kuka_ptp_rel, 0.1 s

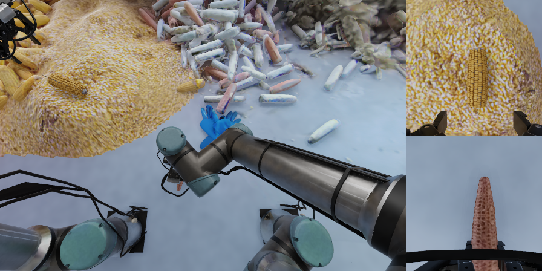R joints 130 -82 128 -135 -90 50, 245 73 40, 0 -1 -100, 17 98 -1, 34. L joints 102 -74 72 -90 -87 -58, 575 579 321, 2 7 -100, -94 34 1, 88. Camera 93 0 753, 38 -2 -93, -1 -100 1

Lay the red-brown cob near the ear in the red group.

R: PTP_REL {A1 -0.17, A2 0.45, A3 0.45, A4 -1.06, A5 0.19, A6 -0.17}
R: GRIP(0.1)
L: GRIP(87.2)
